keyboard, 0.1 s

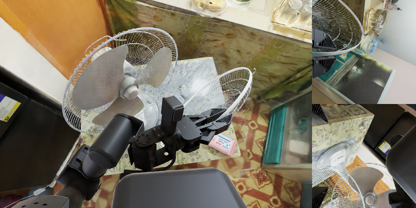R 160 667 -93, -80 20 57, 30 -69 66, 108. L 192 454 135, 89 18 41, 45 -44 -78, 18. Camera 898, 0 94 35, 100 0 0

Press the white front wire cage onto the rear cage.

L> a3 r2 s1 l1 x18
